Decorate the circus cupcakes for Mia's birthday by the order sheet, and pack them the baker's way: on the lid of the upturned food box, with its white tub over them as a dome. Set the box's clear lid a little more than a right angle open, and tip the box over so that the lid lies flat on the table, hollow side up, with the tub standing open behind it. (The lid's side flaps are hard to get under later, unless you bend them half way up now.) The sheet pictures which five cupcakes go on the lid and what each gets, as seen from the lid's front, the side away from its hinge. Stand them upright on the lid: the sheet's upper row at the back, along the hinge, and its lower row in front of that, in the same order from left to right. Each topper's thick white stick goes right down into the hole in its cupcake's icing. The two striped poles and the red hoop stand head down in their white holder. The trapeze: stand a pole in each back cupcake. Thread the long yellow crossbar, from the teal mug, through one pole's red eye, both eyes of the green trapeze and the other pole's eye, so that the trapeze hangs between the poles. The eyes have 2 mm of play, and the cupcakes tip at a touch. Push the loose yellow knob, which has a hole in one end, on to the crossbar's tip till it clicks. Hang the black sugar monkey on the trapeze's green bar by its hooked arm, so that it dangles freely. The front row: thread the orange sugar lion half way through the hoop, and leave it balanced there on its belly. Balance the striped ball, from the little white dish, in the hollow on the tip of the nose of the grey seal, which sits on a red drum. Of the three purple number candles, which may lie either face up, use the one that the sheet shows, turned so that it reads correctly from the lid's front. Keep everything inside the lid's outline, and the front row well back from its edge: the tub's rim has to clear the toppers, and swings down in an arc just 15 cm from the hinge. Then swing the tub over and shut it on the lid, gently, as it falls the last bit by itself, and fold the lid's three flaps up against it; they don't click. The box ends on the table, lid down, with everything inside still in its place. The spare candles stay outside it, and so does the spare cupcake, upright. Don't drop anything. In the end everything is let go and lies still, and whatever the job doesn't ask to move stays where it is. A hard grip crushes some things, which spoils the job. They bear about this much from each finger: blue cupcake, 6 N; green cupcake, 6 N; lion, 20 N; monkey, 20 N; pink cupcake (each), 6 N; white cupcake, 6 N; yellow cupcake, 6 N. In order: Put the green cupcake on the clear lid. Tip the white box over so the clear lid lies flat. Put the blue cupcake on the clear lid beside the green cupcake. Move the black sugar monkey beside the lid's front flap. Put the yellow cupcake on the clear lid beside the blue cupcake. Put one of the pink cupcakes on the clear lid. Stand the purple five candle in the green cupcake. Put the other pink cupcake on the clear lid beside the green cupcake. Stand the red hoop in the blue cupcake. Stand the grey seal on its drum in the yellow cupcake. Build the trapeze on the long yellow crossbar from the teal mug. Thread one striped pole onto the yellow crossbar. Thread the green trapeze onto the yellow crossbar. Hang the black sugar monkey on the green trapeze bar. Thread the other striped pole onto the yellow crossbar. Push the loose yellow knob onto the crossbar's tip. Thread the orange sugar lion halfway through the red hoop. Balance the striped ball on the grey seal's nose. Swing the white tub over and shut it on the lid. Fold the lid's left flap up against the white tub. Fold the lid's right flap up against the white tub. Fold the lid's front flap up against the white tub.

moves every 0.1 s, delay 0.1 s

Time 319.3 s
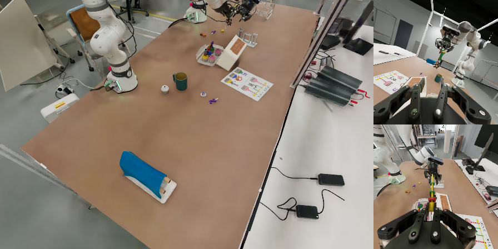C554 R553629531543566562582500443017e410554492 L577652570448506415422457544047e556563692

L506507528514497524500
L506508529514497524500
L506508529513497524500
L507508529513496524500
L507508529513496525500
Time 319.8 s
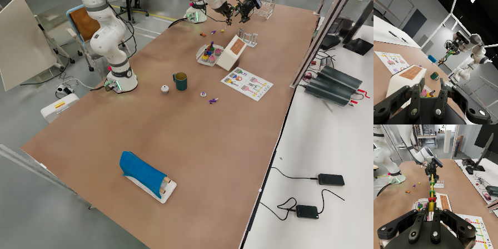C554 R553629531543566562582500443017e410554492 L582657579451508413437428529047e557562694

L507509530513496525500
L507509530513496525500
L507510530512496525500
L508510529512496525500
L508511529512496525500
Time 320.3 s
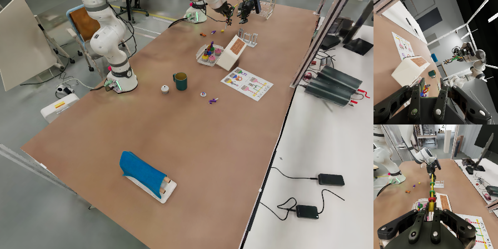C554 R553629531543566562582500443017e410554492 L586663589453510412461408510047e558562697

L508512528512496525500
L508513528511496525481
L509514527511496525481
L509515526510495525485
L509515526510495525495
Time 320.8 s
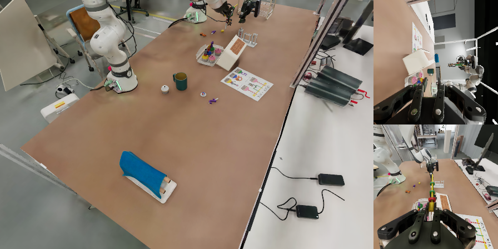C554 R553629531543566562582500443017e410554492 L591669599456513411490401491031e560563699

L509515525510495526500
L509515525510495526500
L509514524510495526500
L508514524510495525500
L508514523509495525500
